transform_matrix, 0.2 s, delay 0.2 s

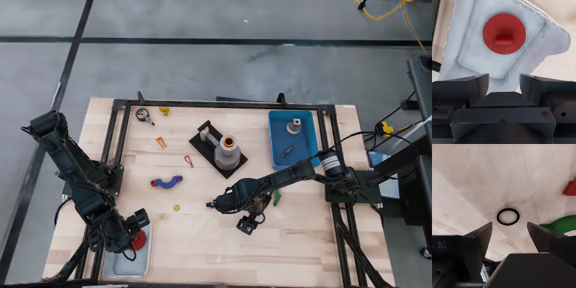R -120 -139 33, -16 -31 -94, 87 -49 1, 60. L -220 308 109, -29 -15 -94, 49 -87 -1, 38. Camera -297 23 1031, 42 1 -91, 3 -100 1
right matrix: 0.466 0.869 -0.165 -0.120 0.811 -0.494 -0.313 -0.139 -0.354 0.013 -0.935 0.033; gripper: 0.060
left matrix: 0.820 0.492 -0.291 -0.220 0.469 -0.870 -0.150 0.308 -0.327 -0.014 -0.945 0.109; gripper: 0.038

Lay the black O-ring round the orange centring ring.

right matrix: 0.468 0.868 -0.165 -0.121 0.810 -0.496 -0.313 -0.139 -0.353 0.013 -0.935 0.024
left matrix: 0.821 0.492 -0.290 -0.220 0.470 -0.870 -0.149 0.308 -0.326 -0.014 -0.945 0.109
